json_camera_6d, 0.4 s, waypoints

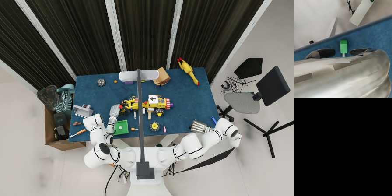R 378 234 1352, 6 29 96, -96 -25 13, 31, tips -6 89 124, -20 117 148, -18 82 83, -33 77 73, -53 77 67. L -175 98 1415, 72 1 69, -26 -92 29, 8, tips -6 98 128, 14 107 155, 19 77 104, 39 77 99, 54 76 80. Camera 1356, 0 -45 -89
{"right": {"position": [0.378, 0.234, 1.352], "rotation": [-0.275, 0.925, -0.262, -0.960, -0.248, 0.131], "gripper": 0.031, "thumb": [-0.006, 0.089, 0.124], "index": [-0.020, 0.117, 0.148], "middle": [-0.018, 0.082, 0.083], "ring": [-0.033, 0.077, 0.073], "little": [-0.053, 0.077, 0.067]}, "left": {"position": [-0.175, 0.098, 1.415], "rotation": [-0.643, 0.390, 0.659, -0.264, -0.921, 0.287], "gripper": 0.008, "thumb": [-0.006, 0.098, 0.128], "index": [0.014, 0.107, 0.155], "middle": [0.019, 0.077, 0.104], "ring": [0.039, 0.077, 0.099], "little": [0.054, 0.076, 0.080]}}

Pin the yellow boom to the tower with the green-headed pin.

{"right": {"position": [0.379, 0.245, 1.389], "rotation": [-0.276, 0.925, -0.261, -0.960, -0.249, 0.130], "gripper": 0.037, "thumb": [-0.006, 0.089, 0.124], "index": [-0.020, 0.116, 0.148], "middle": [-0.018, 0.082, 0.083], "ring": [-0.033, 0.077, 0.073], "little": [-0.053, 0.077, 0.067]}, "left": {"position": [-0.175, 0.098, 1.415], "rotation": [-0.642, 0.390, 0.660, -0.265, -0.921, 0.287], "gripper": 0.000, "thumb": [-0.006, 0.098, 0.129], "index": [0.014, 0.106, 0.155], "middle": [0.019, 0.077, 0.104], "ring": [0.039, 0.077, 0.099], "little": [0.054, 0.076, 0.080]}}
